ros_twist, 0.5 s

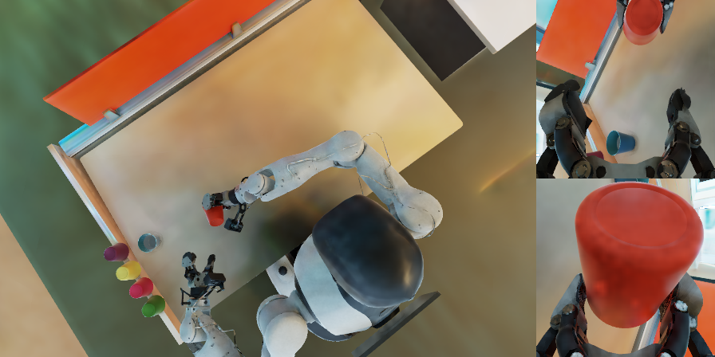R 416 249 210, 26 80 -54, 49 37 79, 83. L 290 377 266, 80 -56 -23, -52 -45 -73, 91. Camera 252 102 1454, 10 -7 -99, -60 -80 0

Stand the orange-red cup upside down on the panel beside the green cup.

right_twist: {linear: {x: -0.053, y: 0.115, z: 0.081}, angular: {x: 0.32, y: 0.06, z: 0.15}}
right_gripper: {position: 0.043}
left_twist: {linear: {x: 0.019, y: -0.124, z: 0.082}, angular: {x: 0.20, y: -0.23, z: -0.36}}
left_gripper: {position: 0.092}
